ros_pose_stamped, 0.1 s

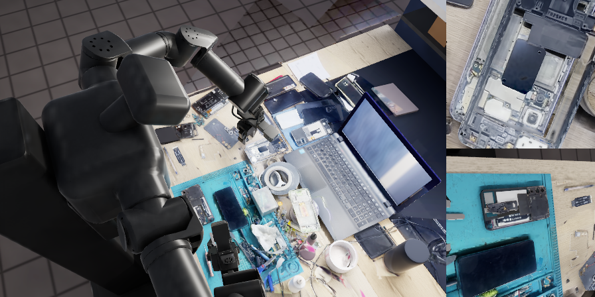R 147 -203 137, 12 65 -75, 98 -18 0, 33. L 439 169 20, 0 0 -100, -94 -35 0, 43. Camera 33 -476 1231, 21 46 -87, 91 -41 0
right_pose: {position: {x: 0.1470, y: -0.2031, z: 0.1370}, orientation: {x: -0.718, y: -0.599, z: -0.273, w: 0.227}}
right_gripper: {position: 0.0326}
left_pose: {position: {x: 0.4386, y: 0.1686, z: 0.0197}, orientation: {x: -0.822, y: 0.569, z: 0.002, w: 0.001}}
left_gripper: {position: 0.0433}

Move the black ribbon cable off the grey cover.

right_pose: {position: {x: 0.1472, y: -0.2033, z: 0.1371}, orientation: {x: -0.718, y: -0.599, z: -0.272, w: 0.227}}
right_gripper: {position: 0.0336}
left_pose: {position: {x: 0.4381, y: 0.1702, z: 0.0103}, orientation: {x: -0.822, y: 0.569, z: 0.003, w: 0.001}}
left_gripper: {position: 0.0443}
